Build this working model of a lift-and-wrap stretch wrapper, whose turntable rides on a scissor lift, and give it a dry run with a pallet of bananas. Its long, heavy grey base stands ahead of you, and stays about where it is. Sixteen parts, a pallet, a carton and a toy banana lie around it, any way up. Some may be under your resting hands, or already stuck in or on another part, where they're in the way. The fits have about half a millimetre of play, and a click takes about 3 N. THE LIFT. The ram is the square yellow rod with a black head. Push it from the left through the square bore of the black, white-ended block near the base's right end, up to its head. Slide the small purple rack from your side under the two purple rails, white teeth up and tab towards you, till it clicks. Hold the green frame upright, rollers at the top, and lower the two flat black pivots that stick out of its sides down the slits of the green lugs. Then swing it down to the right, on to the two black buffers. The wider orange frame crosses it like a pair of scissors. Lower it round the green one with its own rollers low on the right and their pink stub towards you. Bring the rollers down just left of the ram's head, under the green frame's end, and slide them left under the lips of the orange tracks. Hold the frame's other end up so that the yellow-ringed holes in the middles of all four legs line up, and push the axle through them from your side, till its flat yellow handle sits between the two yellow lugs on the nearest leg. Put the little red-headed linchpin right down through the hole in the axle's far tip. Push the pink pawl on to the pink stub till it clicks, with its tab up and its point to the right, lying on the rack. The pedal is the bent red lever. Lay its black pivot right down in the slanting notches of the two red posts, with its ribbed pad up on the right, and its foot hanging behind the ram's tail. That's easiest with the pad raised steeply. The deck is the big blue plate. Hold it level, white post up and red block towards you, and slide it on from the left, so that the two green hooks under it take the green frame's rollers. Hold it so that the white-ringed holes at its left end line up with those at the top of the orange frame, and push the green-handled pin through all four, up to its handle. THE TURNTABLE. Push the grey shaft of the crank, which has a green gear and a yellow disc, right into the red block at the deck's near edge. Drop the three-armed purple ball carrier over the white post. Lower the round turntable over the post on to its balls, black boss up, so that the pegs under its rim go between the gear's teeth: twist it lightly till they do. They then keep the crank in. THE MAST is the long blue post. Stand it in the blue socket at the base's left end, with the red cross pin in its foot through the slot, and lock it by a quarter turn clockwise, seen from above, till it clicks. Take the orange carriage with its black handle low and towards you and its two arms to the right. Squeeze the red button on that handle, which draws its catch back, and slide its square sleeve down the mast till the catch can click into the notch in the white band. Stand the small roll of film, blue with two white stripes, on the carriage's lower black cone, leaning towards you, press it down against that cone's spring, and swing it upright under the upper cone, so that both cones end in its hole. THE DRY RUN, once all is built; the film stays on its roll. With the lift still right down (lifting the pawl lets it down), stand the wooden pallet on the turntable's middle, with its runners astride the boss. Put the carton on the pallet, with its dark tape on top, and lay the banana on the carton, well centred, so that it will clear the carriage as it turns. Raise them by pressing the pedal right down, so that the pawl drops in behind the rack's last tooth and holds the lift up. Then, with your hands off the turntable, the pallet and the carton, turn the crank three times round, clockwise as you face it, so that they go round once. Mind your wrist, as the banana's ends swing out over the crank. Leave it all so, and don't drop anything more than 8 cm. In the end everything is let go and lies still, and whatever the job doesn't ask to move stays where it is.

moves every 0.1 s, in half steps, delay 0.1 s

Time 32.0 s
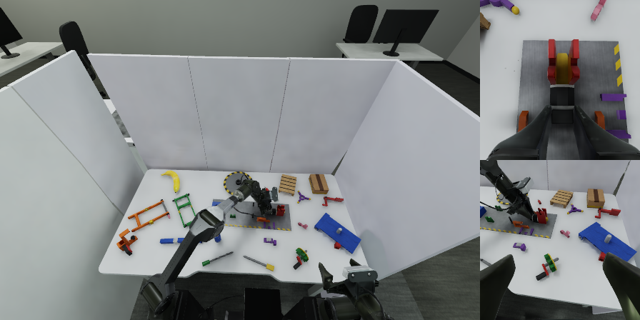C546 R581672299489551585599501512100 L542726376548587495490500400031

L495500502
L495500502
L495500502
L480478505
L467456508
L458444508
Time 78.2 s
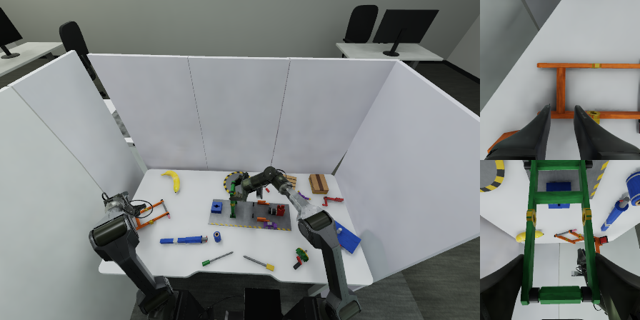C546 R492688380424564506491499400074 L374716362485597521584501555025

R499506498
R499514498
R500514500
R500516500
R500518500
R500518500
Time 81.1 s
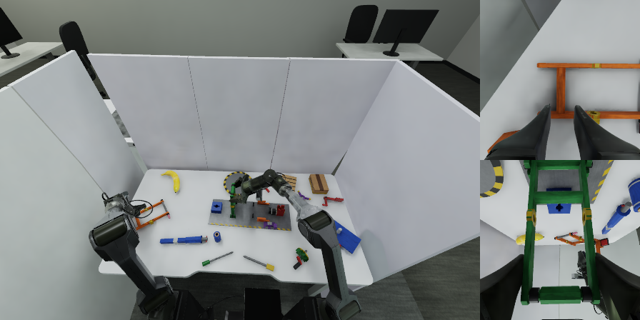C546 R492692380423563507491499400074 L374716362485597521584501555025

R581518499499502492490
R601526496499502487490
R591526497498502486490
R595538497496500482490
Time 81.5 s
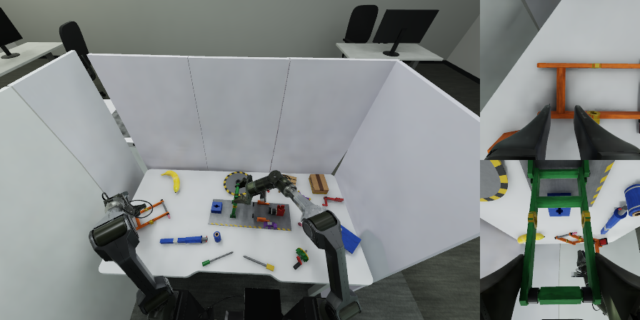C546 R499693379422563508490500400074 L374716362485597521584501555025

R601550496497500479490
R591546497496500482490
R595560497497500479490
R597572496497500479490
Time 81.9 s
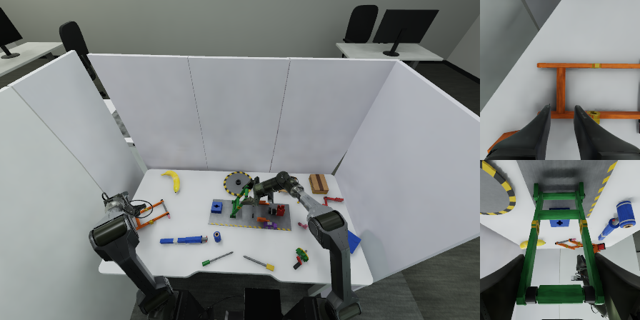C546 R506695379424564507491500400074 L374716362485597521584501555025

R585566499497502479490
R582576498497502479490
R575580497497502479490
R573584496496502477490
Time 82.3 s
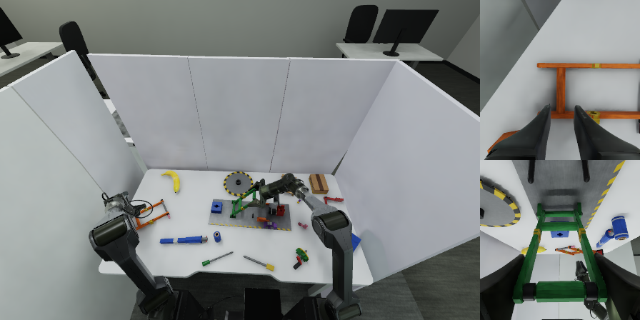C546 R514700378425566507491500400074 L374716362485597521584501555025

R566584497497502479490
R556580497497502479490
R551580497497502479490
R546572499498500481490
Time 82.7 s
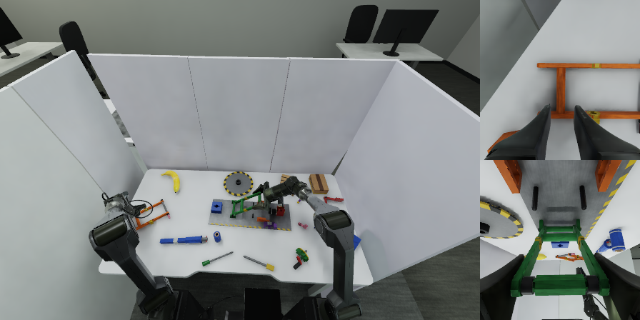C546 R519705378427568507491500400074 L374716362485597521584501555025

R541572499498500481490
R539570498498502481490
R539572498498502481490
R539572500498502481490
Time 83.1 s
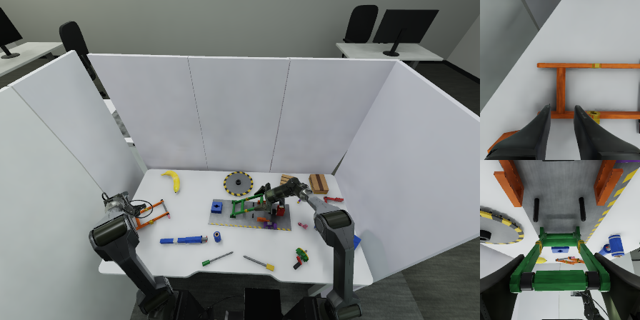C546 R521708378428569506491500400074 L374716362485597521584501555025

R536568502498502481490
R531558501499502483490
R527554501499502483490
R526550499500502485490
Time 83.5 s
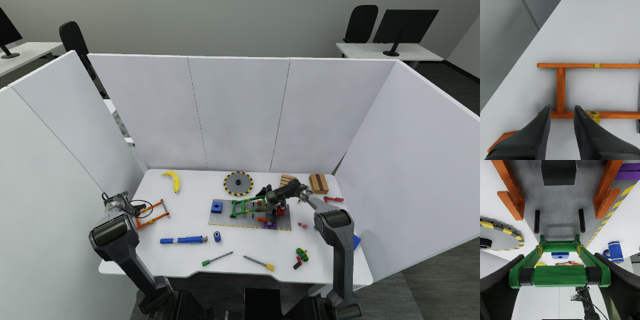C546 R523711377430571506491499400074 L374716362485597521584501555025

R524546500498502486490
R522542501499502487490
R520540500499502487490
R518536501499502487490
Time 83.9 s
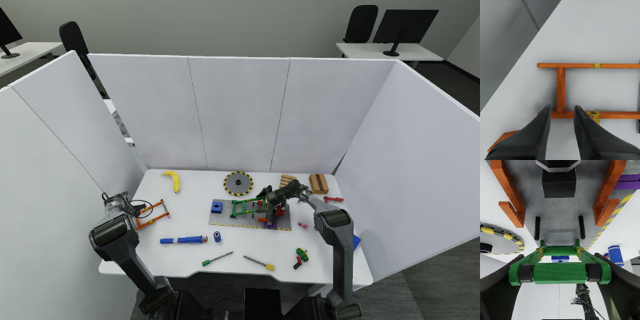C546 R524713377431572506491499400074 L374716362485597521584501555025

R518534501500502489490
R518532501500502489490
R516530502500502489490
R515528500500502489490
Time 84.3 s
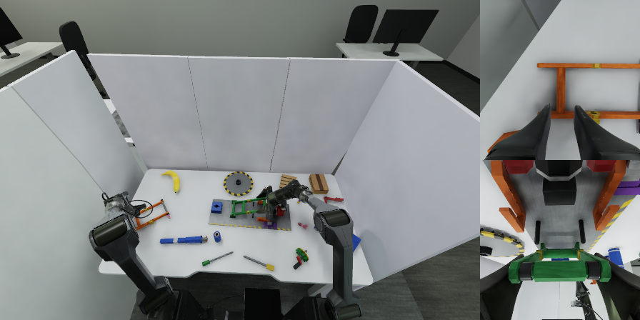C546 R524714377431572506491499400074 L374716362485597521584501555025

R515526500500502489490
R513526501500502491490
R513526501500502491490
R515526500500502491514
R513526501500502491510
R513520501500502491506
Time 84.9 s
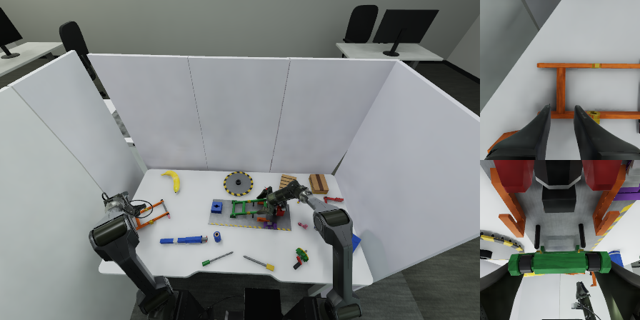C546 R525717377433574506490499400081 L374716362485597521584501555025

R510500502
R509498500
R509496500
R525478498
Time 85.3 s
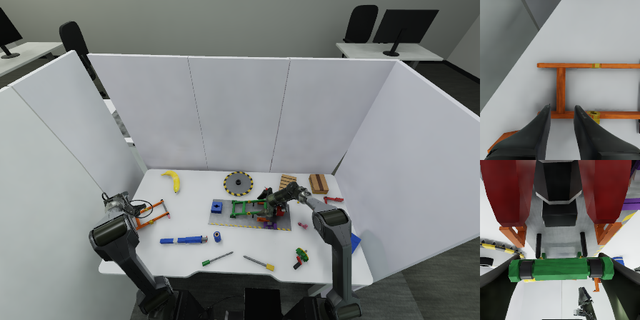C546 R525718378435575506489499401084 L374716362485597521584501555025

R540460495
R549446496
R548434498
R528440499
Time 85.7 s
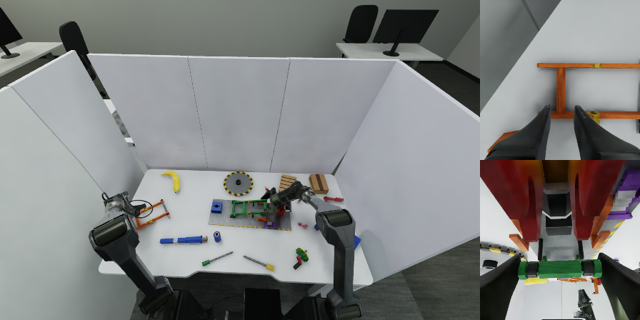C546 R531717377436577506489499401084 L374716362485597521584501555025

R511456500
R502466499
R498470501
R498470501
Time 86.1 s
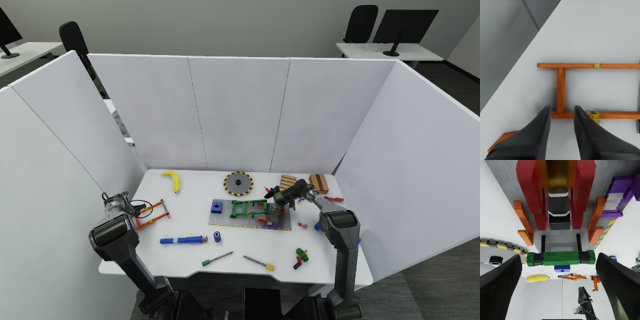C546 R534714377436577506489499401084 L374716362485597521584501555025

R498470501
R498474501
R499482503
R500490504
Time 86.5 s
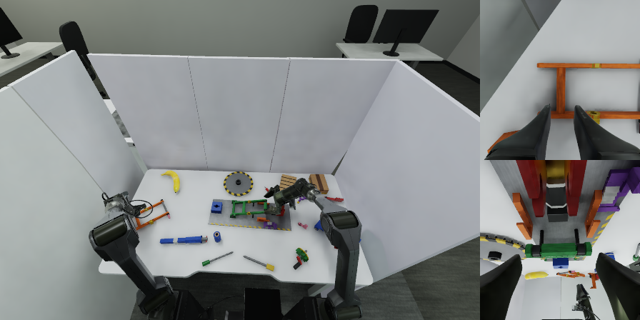C546 R533711376436576506490499400084 L374716362485597521584501555025

R500496504
hold
hold
hold
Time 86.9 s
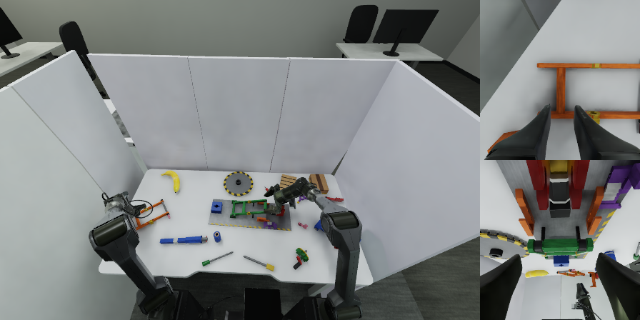C546 R533710377435576506490500400084 L374716362485597521584501555025

hold
L497524508
L495542513
L495544513501500502500
L494540511
L495534509
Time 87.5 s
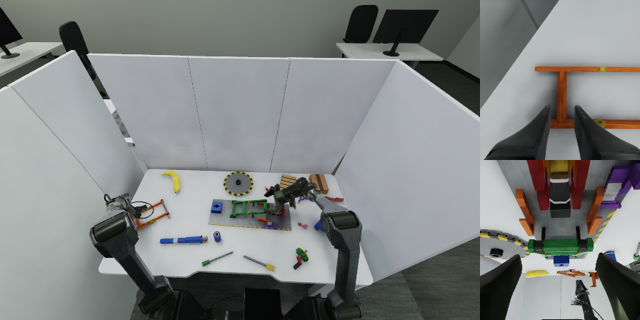C546 R533710377435576506490500400084 L372721363485597521584501555025

L496534506
L500532504
L502526504
L502522504
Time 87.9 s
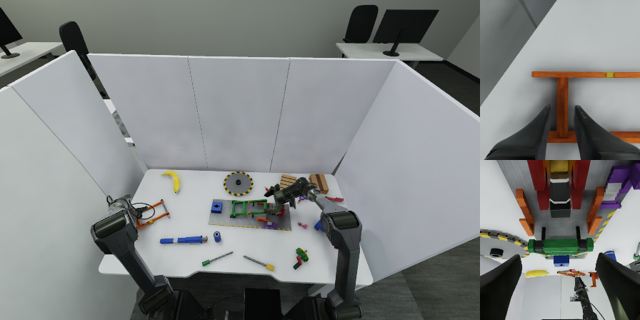C546 R533710377435576506490500400084 L371726365484596521584502555025

L502520504
L500520504
L500518504
L502512504
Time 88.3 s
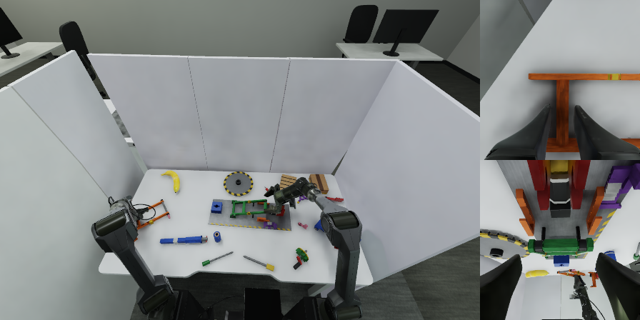C546 R533710377435576506490500400084 L371730365484597521584502555025

L502506504
L502502504503500501480
L502500504502500499480
L503502501500500500491
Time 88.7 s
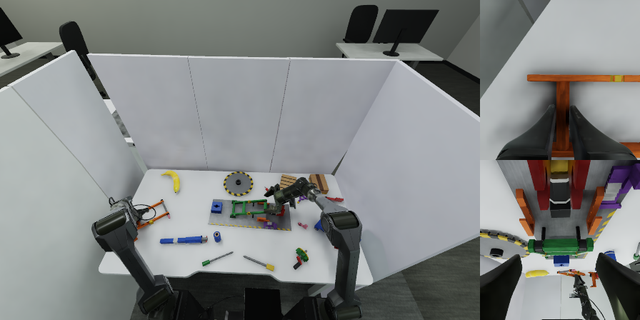C546 R533710377435576506490500400084 L371730365484596521584502555014

L504502498500500500494
L504502498500500500494
L504502500500500500494
hold
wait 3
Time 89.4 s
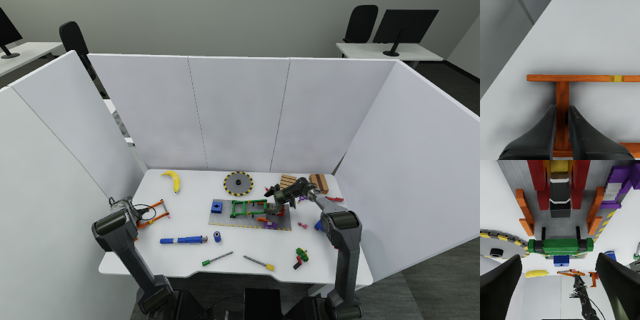C546 R533710377435576506490500400084 L371730365484596521584502555013

hold
hold
R492502482508486494500 L504478498
R484504465516472491500 L504454498
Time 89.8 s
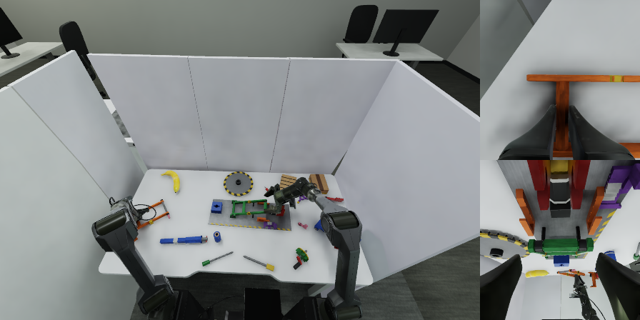C546 R533710377435576506490500400084 L371730365483596522584502555013

R478506442529452482491 L522434510502496499490
R475506426540438476491 L535420524504492500490
R477506418546430475489 L566418545512486501490
R483506418546428475494 L591420556515482504490
